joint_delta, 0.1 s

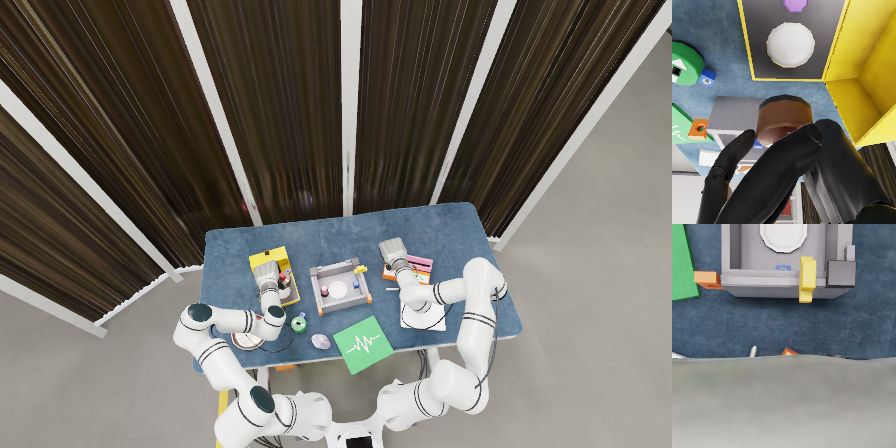R joints 69 -68 16 -110 4 63 -65, 473 -178 149, -2 29 -96, 99 16 2, 21, tips -17 98 107, -35 117 133, -30 86 77, -42 86 60, -61 80 54. L joints -59 -76 -26 -110 -10 76 53, 459 205 134, 13 -49 -86, 97 24 1, 55, tips 13 87 122, 34 132 144, 31 83 84, 45 84 68, 61 80 58. Camera -95 34 1296, 55 -3 -83, -10 -99 -3

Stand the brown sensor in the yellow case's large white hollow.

R500500500500500500500507t500500499 L505434513557510539475485t500499501i500500500l500500500
